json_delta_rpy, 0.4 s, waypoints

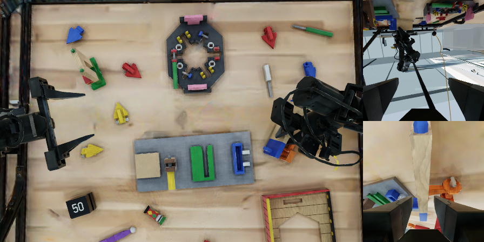R 6 -225 49, -31 47 -83, -45 -84 -31, 30. L 51 218 184, 22 -97 -8, 98 21 7, 80. Camera 3 -4 870, 5 3 -100, 0 -100 -3

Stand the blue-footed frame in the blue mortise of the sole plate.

{"right": {"rotation": {"roll": 0.1, "pitch": -0.1, "yaw": -0.5}, "grip": 0.00}}
